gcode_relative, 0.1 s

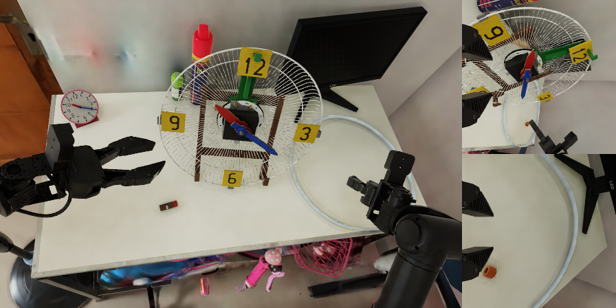R 441 -562 93, 56 -28 -78, -40 -91 4, 43. L 476 16 280, 35 -86 -36, -93 -37 0, 45. Camera 158 -11 893, 44 -20 -87, -15 -98 14

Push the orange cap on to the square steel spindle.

T1 G91 G1 X-0.7 Y-8.5 Z-3.7 A1.8 B1.8 C-2.8 S44.0
T2 G91 G1 X0.0 Y0.0 Z0.0 A0.0 B0.0 C0.0 S45.2
